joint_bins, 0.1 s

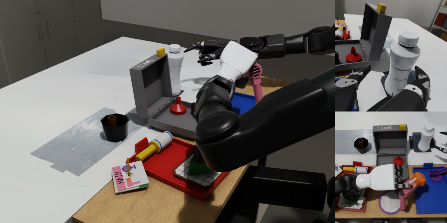R joints -47 -42 46 29 34 -7 1, 602 -190 139, 42 88 -25, 91 -38 18, 70, tips 22 51 204, 19 139 201, 3 68 134, -20 76 137, -43 84 138. L joints -55 39 -65 -5 52 -21 38, 343 -33 195, -5 -86 -51, -14 -50 86, 41, tips 5 82 186, 9 144 182, 20 97 133, 42 104 129, 65 111 125. Camera 57 906 578, 45 -76 -48, -86 -51 1

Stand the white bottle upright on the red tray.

127 131 122 135 128 131 136 204 128 128 128 128 128 128 128 128 128 128 128 128 128 128 128 126 127 127 129 135 128 130 90 128 128 128 128 128 128 128 128 128 128 128 128 128 128 128
